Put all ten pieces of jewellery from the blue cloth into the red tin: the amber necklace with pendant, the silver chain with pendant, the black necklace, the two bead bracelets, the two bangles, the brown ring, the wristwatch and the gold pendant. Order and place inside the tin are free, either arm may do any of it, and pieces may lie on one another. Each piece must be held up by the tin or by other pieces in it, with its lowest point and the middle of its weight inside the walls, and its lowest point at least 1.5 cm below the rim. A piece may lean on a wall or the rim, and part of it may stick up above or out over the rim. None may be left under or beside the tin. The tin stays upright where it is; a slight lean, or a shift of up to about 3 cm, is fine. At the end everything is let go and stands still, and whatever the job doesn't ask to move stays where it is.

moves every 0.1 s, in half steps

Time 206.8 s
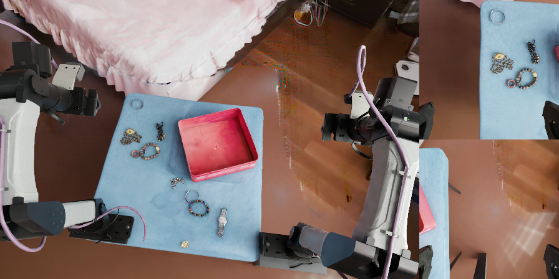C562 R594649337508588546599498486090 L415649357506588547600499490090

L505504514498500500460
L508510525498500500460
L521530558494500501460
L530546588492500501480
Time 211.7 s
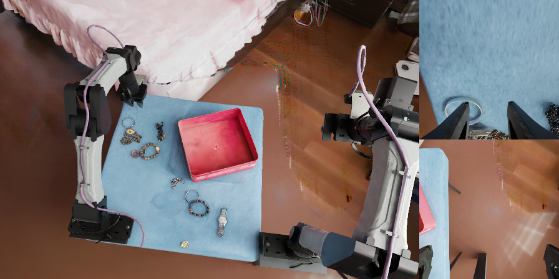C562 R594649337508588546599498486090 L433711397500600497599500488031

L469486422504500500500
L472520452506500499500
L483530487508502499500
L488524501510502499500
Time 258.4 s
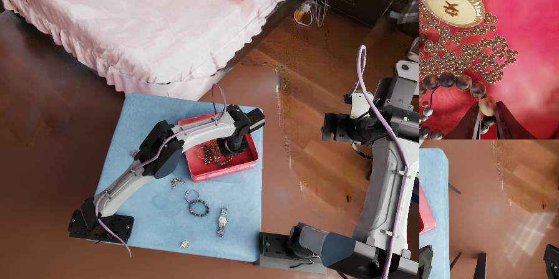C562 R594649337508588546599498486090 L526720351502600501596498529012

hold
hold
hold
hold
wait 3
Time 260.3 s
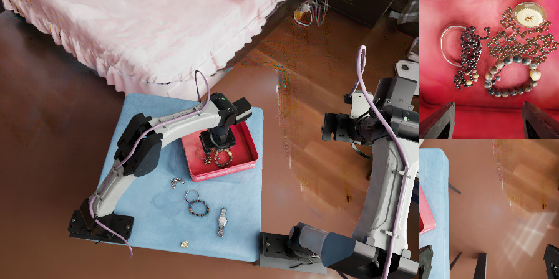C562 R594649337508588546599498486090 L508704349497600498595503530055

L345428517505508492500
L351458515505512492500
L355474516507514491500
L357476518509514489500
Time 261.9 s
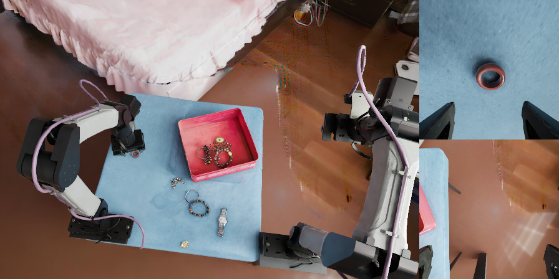C562 R594649337508588546599498486090 L435716350499600496597502524055

L500498518510504497500
L499496514508504497500
L497496512506502497500
L497496512506502497500
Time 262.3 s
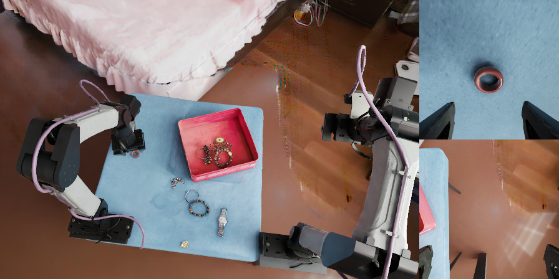C562 R594649337508588546599498486090 L436716350499600497597502523055

L497496510506502497500
L499494512506502497500
L499494512506502497500
L499494512506502497500
L499494512506502497500
L499494512506502497500
L499494512506502497500
L499494510506502497500
L501494510506500497500
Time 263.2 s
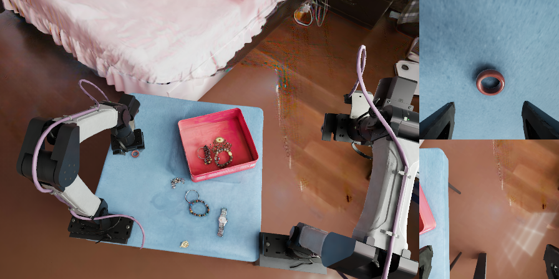C562 R594649337508588546599498486090 L435716351499600497597501522055

L503494508
L503494506
L502494504
L502494504
L502494504
L502494502
L502494502
L502494502
L502494502
L502494502
L502506502
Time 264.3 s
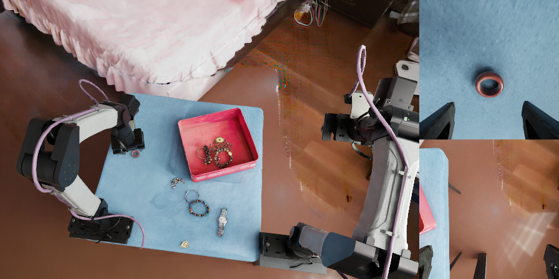C562 R594649337508588546599498486090 L435716352500600498598501522055

L502518502
L502532500
L502540500
L502542500
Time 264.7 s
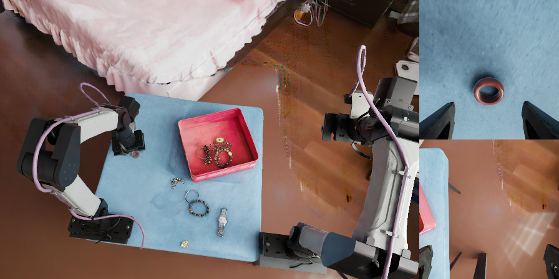C562 R594649337508588546599498486090 L435718352500600500598500522055

L500540500
L500532500
L502526500
L500520498
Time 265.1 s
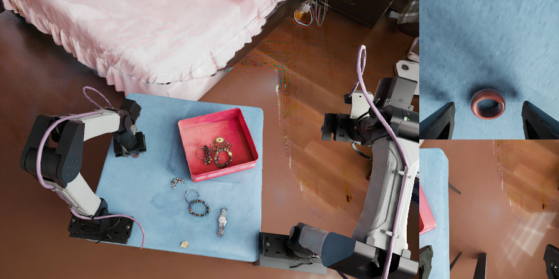C562 R594649337508588546599498486090 L435722352500600501598499522055

L500518496
L499514494
L499514494
L499514492
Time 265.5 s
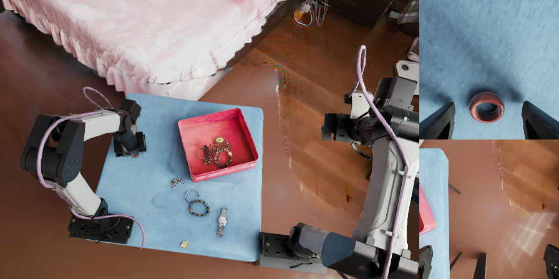C562 R594649337508588546599498486090 L435723353500600502598499522055

L499514492
L499514492
L499514492
L499514490
L499510492
L499508494
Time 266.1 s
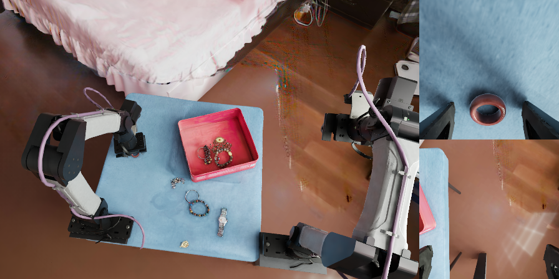C562 R594649337508588546599498486090 L435724352500600501598500522055

L499506494
L499506494
L499506494
L499506494
L499506494
L499506494
L500506496
L500504498
L500504498
L500504498498500502460
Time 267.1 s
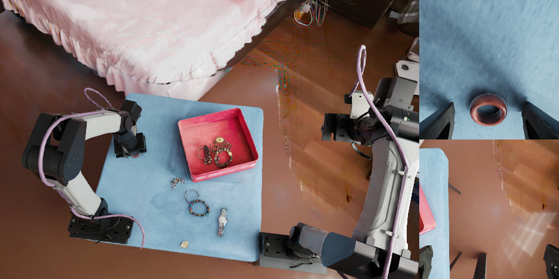C562 R594649337508588546599498486090 L435724352500600500598500522046

L500504498498500502460
L502504496498500500464
L502504496498500500473
L502504496498500500473
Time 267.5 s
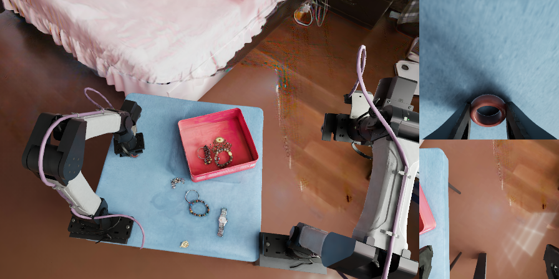C562 R594649337508588546599498486090 L435724352499600500598501522028

L502504496498500500473
L502490498
L504478498
L520442500498508500490
L537406507500516500490
L576378522504536498490
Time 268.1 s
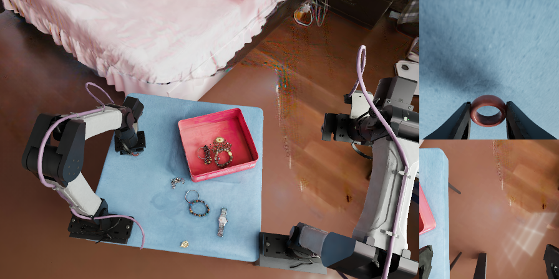C562 R594649337508588546599498486090 L436720352499600498598502520028

L602368523504552498490
L626386517500570500490
L633408509494580503490
L635444507490588505490
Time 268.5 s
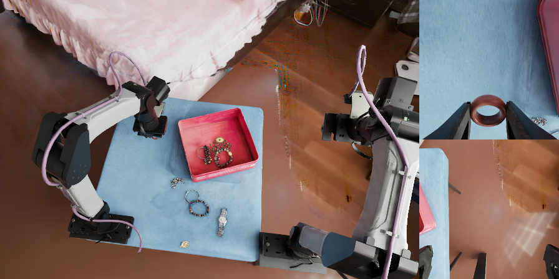C562 R594649337508588546599498486090 L461700360502600504598499483028

L633464507491592507490
L637478510493596507490
L644484514494598504490
L632512515496592502490
